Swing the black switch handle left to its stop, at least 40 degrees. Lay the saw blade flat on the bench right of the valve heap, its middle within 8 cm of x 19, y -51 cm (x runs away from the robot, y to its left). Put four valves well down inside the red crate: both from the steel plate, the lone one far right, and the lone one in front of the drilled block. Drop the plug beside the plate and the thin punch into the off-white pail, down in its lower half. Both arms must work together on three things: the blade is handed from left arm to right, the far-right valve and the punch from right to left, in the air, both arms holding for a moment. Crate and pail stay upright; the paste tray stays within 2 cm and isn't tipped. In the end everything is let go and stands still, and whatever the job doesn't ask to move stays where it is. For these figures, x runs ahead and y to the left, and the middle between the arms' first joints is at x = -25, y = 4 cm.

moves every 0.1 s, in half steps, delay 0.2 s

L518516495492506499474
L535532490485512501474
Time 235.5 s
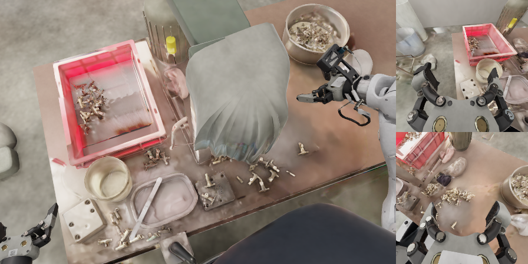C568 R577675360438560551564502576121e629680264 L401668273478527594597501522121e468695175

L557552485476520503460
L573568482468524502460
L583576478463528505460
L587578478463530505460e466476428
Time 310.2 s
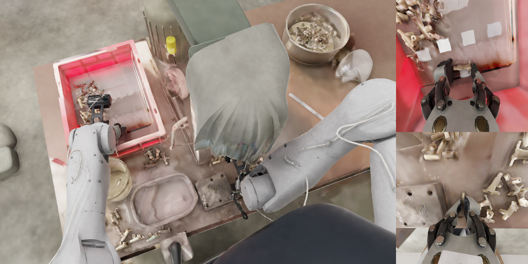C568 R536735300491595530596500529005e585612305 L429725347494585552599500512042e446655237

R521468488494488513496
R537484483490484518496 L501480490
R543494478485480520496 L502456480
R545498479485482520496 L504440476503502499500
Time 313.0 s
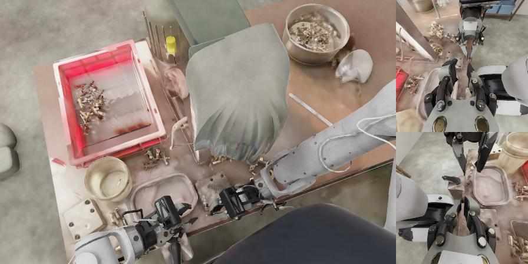C568 R509704272418541460457503590005e596608304 L502695271582538543546501411021e428673168

R501494511 L510500503
R501498504
R499498504
R499498504
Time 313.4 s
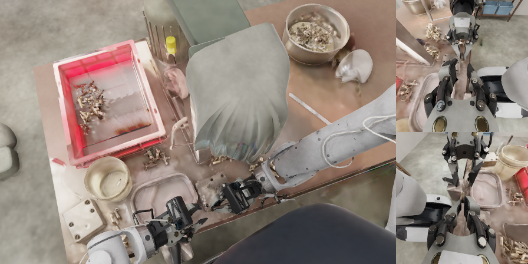C568 R509702274418539458455500589005e598607303 L505696272582538543546501411021e429674170

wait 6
L513508504501502498500
L526516511498502499500
L528514511
L522508509e498502518
L511504506500500500479e492494510
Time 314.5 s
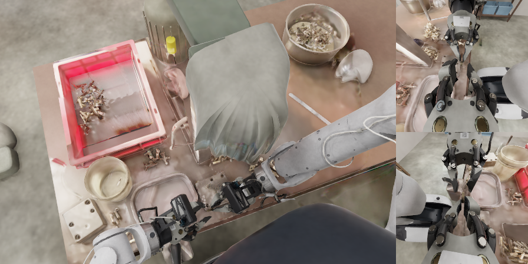C568 R509702274418539458455500589005e598607303 L509698274583538542545500411021e430676172

L502502501500500500479
L504500495500502500490
L503500497
L503500497
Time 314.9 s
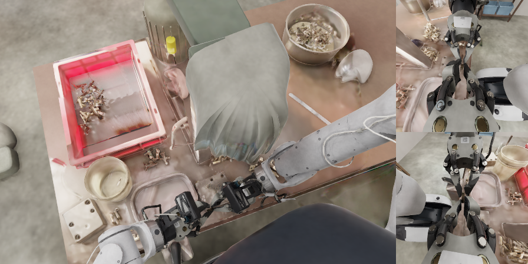C568 R509702274418539459455500589005e598607303 L510699275582538542546500411005e430676174

L503500497
L503500497
L503500497
L503500497
L503500497
L503500497
L503500497
L503500497
L503500497
L503500497
L503500497
R501498498500500500515 L503500497
R501498498500500500515 L503500497
R500500500500500500511
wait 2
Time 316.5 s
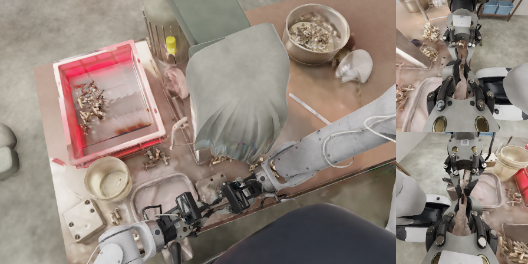C568 R509701273418539458455500589018e598607303 L510699275582538542545500411005e429676174

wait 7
R510494503 L478492491
R520490509 L458482480
R534480519 L434484489494492506497
R543476524 L423486498488486511497
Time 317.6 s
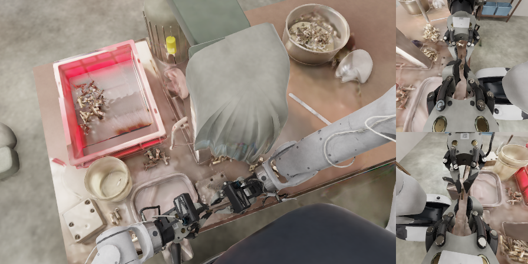C568 R511701274418540458455500589018e600605302 L506696273583537542545500411005e427673172

R549472531 L400486516481476521497
R551470531e561480474 L383486529472470527497e454436504
R543474529e555486474 L376484538472468529497
R534476526 L376486546474466529497
